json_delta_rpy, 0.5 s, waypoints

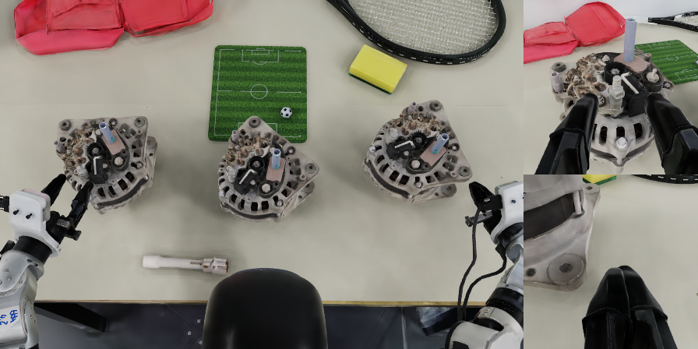R 345 -367 59, 88 29 -38, 31 -95 0, 0. L 299 302 180, 94 -27 -21, -28 -96 0, 33. Camera 5 2 921, 39 1 -92, 1 -100 -1

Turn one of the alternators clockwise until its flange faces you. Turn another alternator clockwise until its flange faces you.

{"right": {"position": {"x": 23.5, "y": 21.7, "z": -14.9}, "rotation": {"roll": 0.1, "pitch": 0.4, "yaw": 0.1}}, "left": {"position": {"x": 34.9, "y": 8.5, "z": -7.5}, "rotation": {"roll": -0.6, "pitch": 0.8, "yaw": 0.2}}}
